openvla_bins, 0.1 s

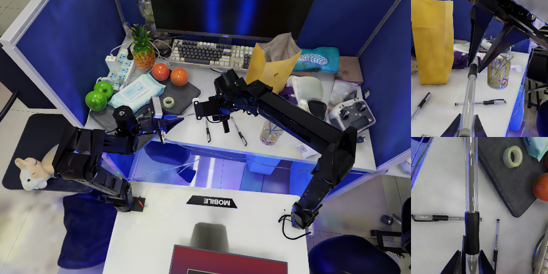R 20 -92 853, -45 7 89, -22 -98 -3, 14. L -89 -68 848, 97 -21 13, 25 85 -47, 8. Camera 894, 1 -47 -88

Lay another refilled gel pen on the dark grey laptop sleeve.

128 128 128 128 128 128 0 128 128 128 98 135 124 0
